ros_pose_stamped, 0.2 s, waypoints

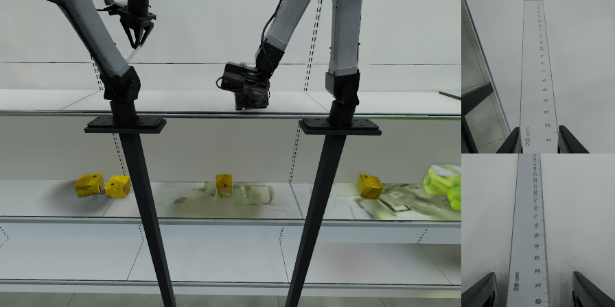R 149 -50 17, 84 10 -54, 15 -99 3, 53. L 178 307 205, 17 30 -94, 96 -27 9, 26. Camera -614 -1 255, 87 1 -50, 1 -100 0
right_pose: {position: {x: 0.1487, y: -0.0503, z: 0.0172}, orientation: {x: -0.874, y: -0.073, z: -0.480, w: 0.020}}
right_gripper: {position: 0.0529}
left_pose: {position: {x: 0.1782, y: 0.3072, z: 0.2049}, orientation: {x: -0.779, y: -0.602, z: -0.161, w: 0.067}}
left_gripper: {position: 0.0265}

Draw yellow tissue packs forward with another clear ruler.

right_pose: {position: {x: 0.1486, y: -0.0450, z: 0.0337}, orientation: {x: -0.874, y: -0.067, z: -0.481, w: 0.030}}
right_gripper: {position: 0.0541}
left_pose: {position: {x: 0.1783, y: 0.3073, z: 0.2051}, orientation: {x: -0.780, y: -0.602, z: -0.161, w: 0.067}}
left_gripper: {position: 0.0154}
